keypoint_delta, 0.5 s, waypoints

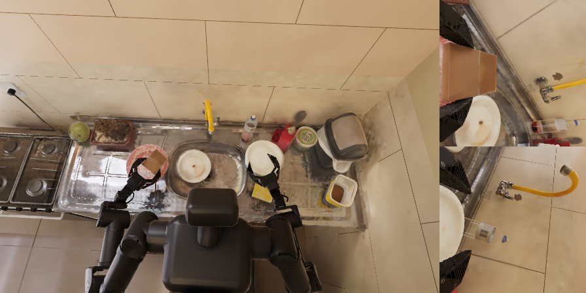R 189 1159 438, -37 -3 93, 91 -22 36, 95. L -334 1208 413, 44 38 81, 75 34 -56, 83. Camera 1337, 0 92 38, 100 0 0

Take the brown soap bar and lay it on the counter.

R541479550570456553585561482 L394510460438475553478521481
